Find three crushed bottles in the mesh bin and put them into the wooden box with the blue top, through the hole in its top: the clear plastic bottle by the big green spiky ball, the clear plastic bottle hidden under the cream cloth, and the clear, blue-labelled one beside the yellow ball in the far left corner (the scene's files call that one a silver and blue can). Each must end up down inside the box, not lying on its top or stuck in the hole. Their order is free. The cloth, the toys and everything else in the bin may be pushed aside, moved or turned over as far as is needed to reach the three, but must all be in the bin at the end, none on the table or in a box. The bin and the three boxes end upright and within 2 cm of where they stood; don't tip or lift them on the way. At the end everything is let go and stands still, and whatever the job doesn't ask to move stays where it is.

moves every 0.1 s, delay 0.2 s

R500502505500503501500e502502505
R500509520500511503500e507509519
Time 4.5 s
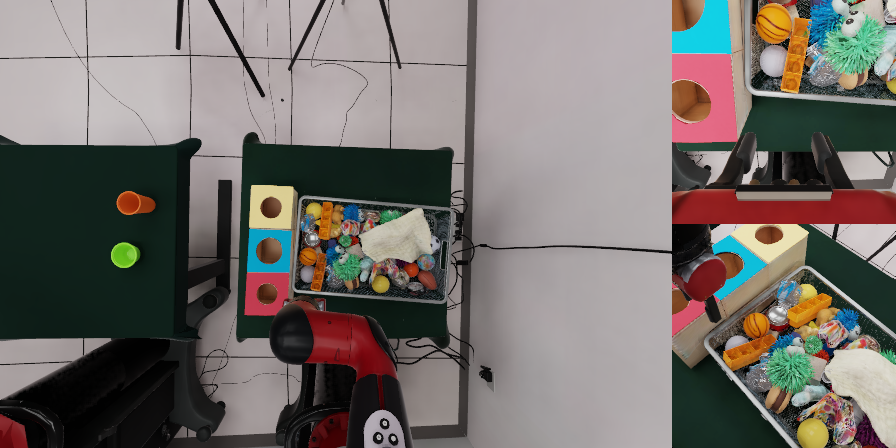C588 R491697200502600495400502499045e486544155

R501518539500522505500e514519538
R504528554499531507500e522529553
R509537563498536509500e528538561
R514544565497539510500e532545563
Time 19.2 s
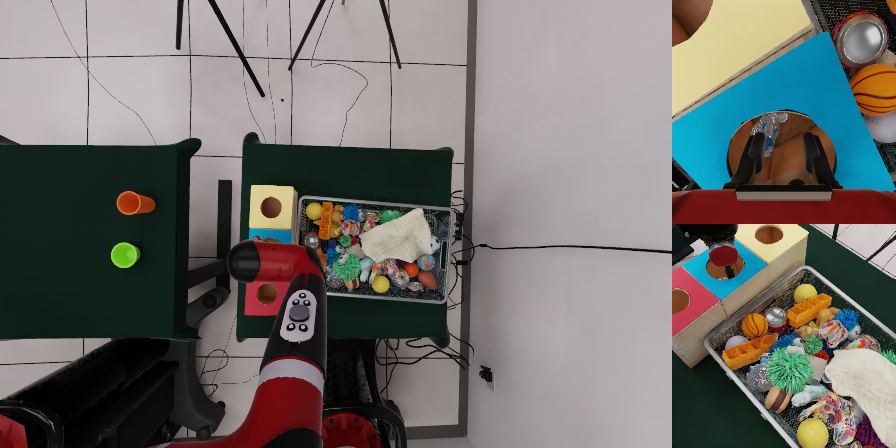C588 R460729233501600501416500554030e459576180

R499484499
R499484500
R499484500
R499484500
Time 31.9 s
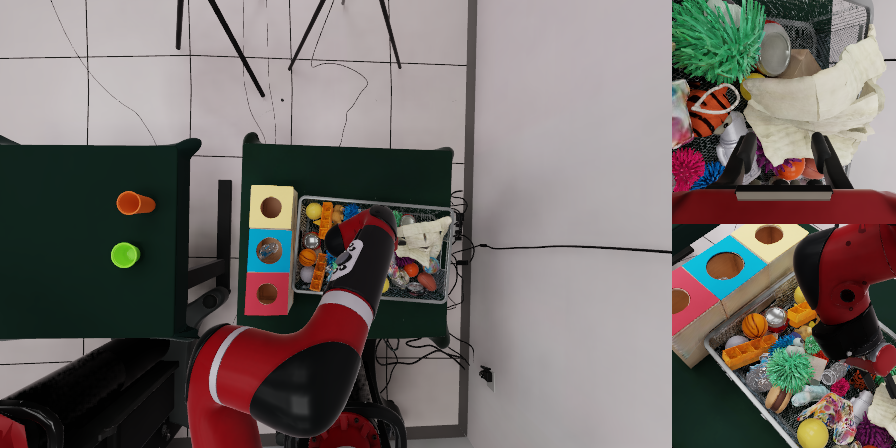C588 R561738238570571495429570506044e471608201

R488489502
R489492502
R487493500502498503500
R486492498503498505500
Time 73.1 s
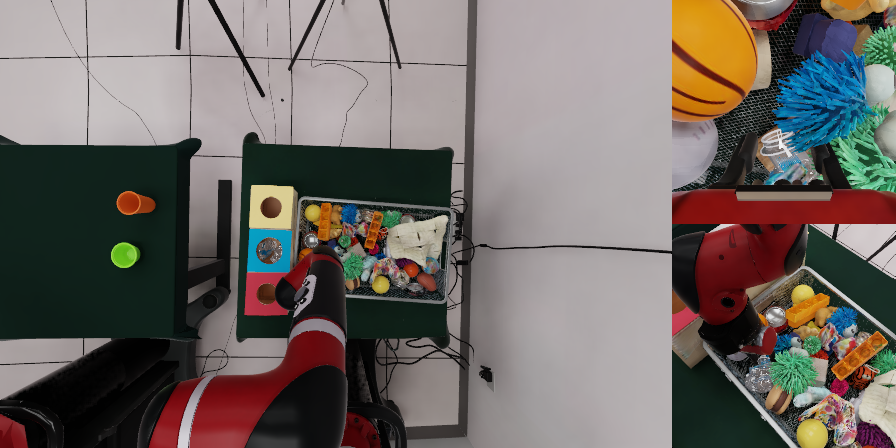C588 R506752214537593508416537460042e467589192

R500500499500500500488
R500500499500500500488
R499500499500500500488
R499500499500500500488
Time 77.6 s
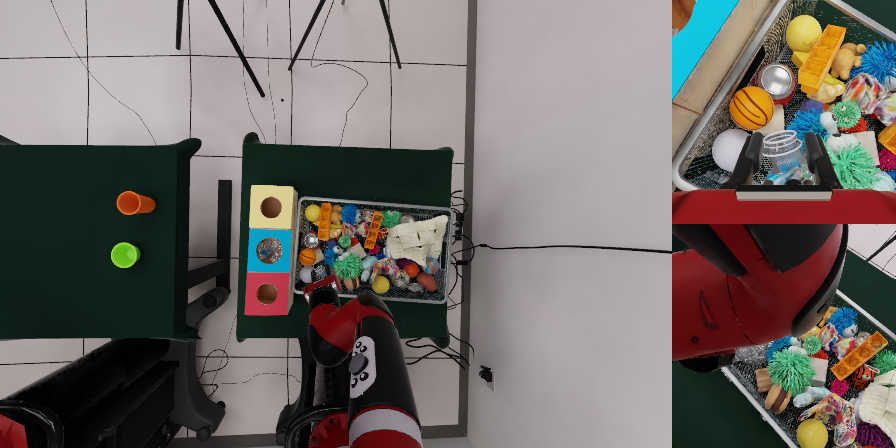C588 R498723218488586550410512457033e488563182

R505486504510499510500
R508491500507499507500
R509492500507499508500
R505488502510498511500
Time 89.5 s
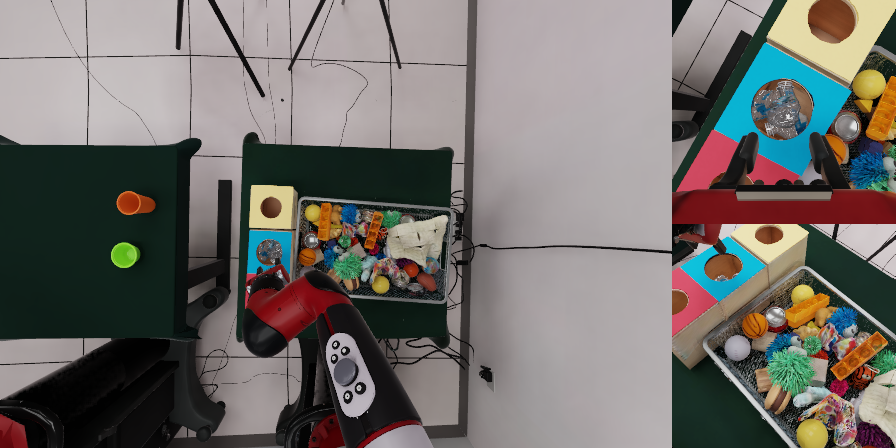C588 R463703224483593533411500454041e501549169

hold
hold
hold
hold
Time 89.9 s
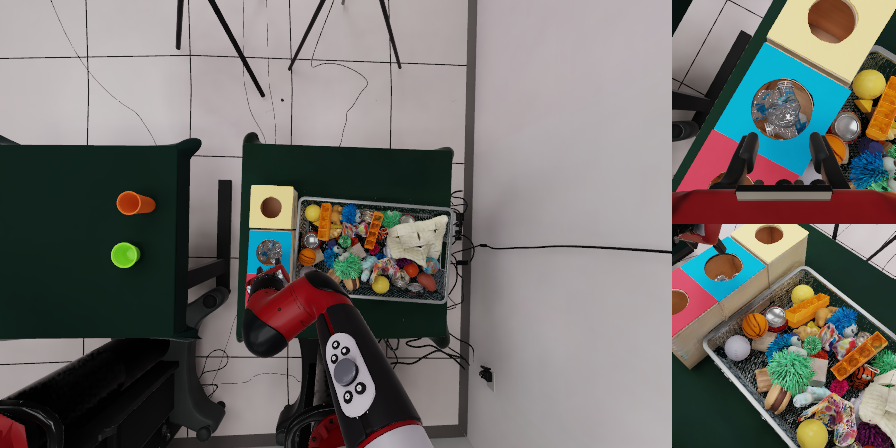C588 R463703224483593533411500454041e501549169

done
